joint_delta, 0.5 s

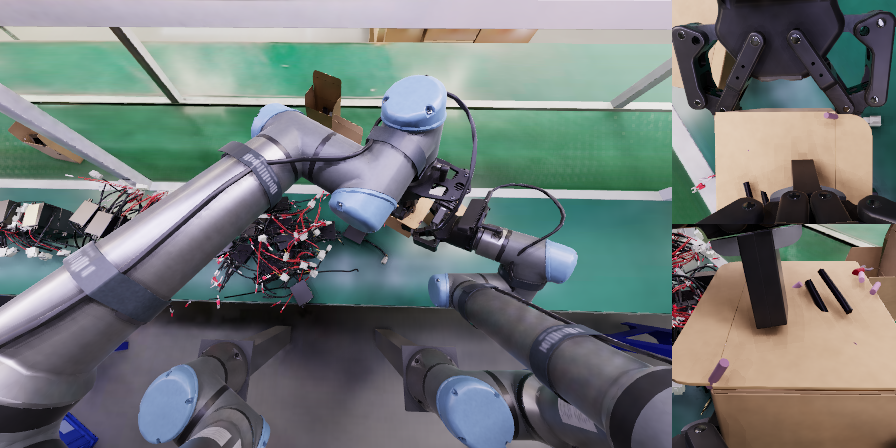R joints -88 -101 -147 28 138 -32, 430 -225 192, 49 76 -43, 84 -54 0, 75. L joints -123 -106 -88 -69 75 89, 422 -206 257, -2 -29 -96, -84 53 -14, 0. Camera 202 -32 748, 33 2 -94, 3 -100 -1

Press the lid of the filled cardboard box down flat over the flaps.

R500500500502501500460 L529536558395499529540
